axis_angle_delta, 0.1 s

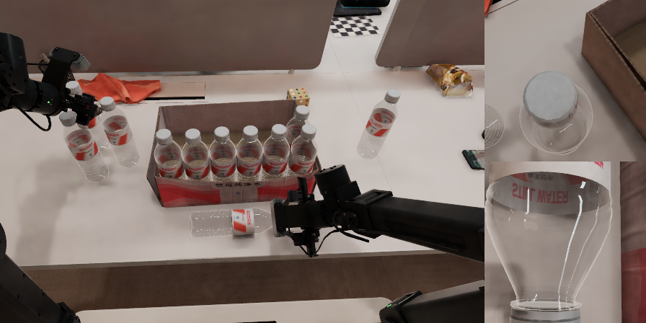R 259 -117 40, 34 57 -75, 89 5 44, 49. L 438 312 243, 62 -32 -72, -45 -89 1, 54. Camera -119 8 714, 64 -4 -77, -5 -100 1

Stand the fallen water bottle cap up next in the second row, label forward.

right position: 0.4 0.8 -1.1; rotation: 0.04 0.77 -0.64 0.7; gripper: 4.2
left position: 0.0 0.0 0.0; rotation: -0.08 -0.77 -0.64 0.1; gripper: 5.5
